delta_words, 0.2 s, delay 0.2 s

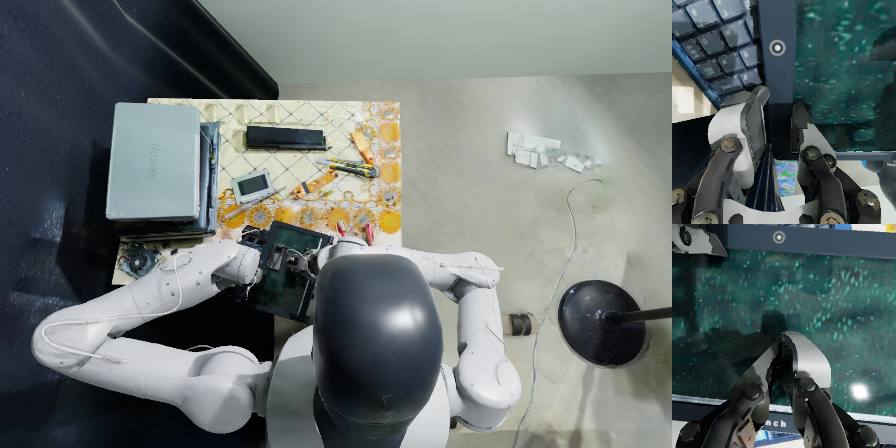R -116 1074 234, -61 78 12, 20 0 98, 0. L -220 1080 200, 0 100 3, 96 0 -28, 16. Camera 1123, 0 95 31, 100 0 0

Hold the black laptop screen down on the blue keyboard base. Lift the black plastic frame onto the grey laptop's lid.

R right 1 down 2 tipaway 0 L left 1 up 6 near 1 close 16
